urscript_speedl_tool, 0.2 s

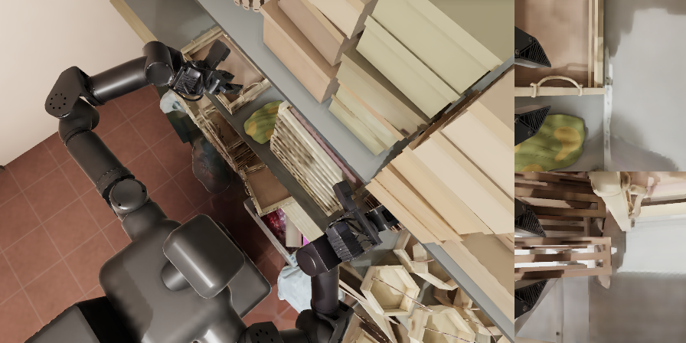R 428 765 169, 88 1 47, 1 -100 0, 49. L -79 972 620, 50 77 41, 63 0 -78, 46. Camera 1531, 0 96 28, 100 0 0

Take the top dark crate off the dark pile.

speedl(in_tool([-0.008, 0.016, -0.022, 0.00, 0.00, 0.00]), a=5) # right
rq_move(241) # right
speedl(in_tool([0.000, 0.000, 0.000, 0.00, 0.00, 0.00]), a=5) # left
rq_move(141) # left
